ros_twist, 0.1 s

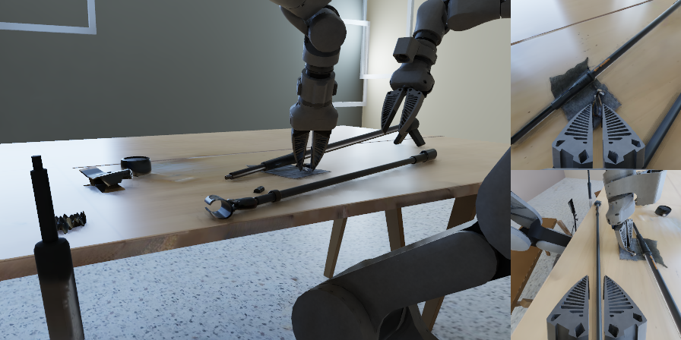R 395 -282 109, 2 58 -82, 100 -3 0, 34. L 532 -120 24, 34 -33 -88, -71 -71 0, 20. Camera -95 773 206, 65 -74 -18, -75 -66 0

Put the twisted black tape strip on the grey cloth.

right_twist: {linear: {x: 0.000, y: 0.000, z: 0.000}, angular: {x: 0.00, y: 0.00, z: 0.00}}
right_gripper: {position: 0.036}
left_twist: {linear: {x: -0.002, y: 0.001, z: 0.009}, angular: {x: 0.00, y: 0.00, z: 0.00}}
left_gripper: {position: 0.020}
